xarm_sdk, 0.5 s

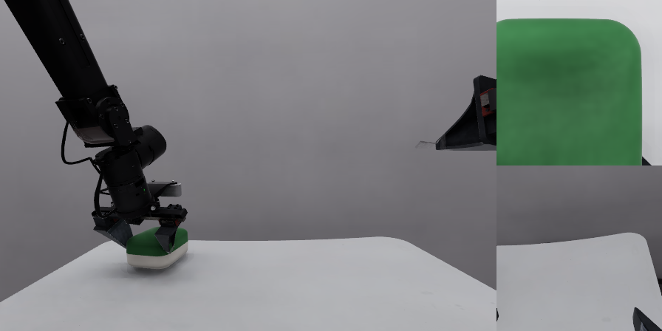R 237 -254 205, 94 19 -29, 13 -97 -20, 88. L 429 182 37, 42 -10 -90, -23 -97 0, 78. Camera -39 -6 203, 100 1 -3, 1 -100 -1
right.set_servo_cartesian([237.2, -253.7, 204.6, -144.8, -69.4, -25.7])
right.set_gripper_position(850)
left.set_servo_cartesian([429.5, 181.9, 37.3, -179.8, -25.2, -13.4])
left.set_gripper_position(755)

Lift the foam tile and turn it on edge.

right.set_servo_cartesian([250.1, -221.6, 202.4, -130.6, -56.4, -35.5])
left.set_servo_cartesian([421.2, 173.7, 66.3, -191.8, -23.5, -5.6])
left.set_gripper_position(707)
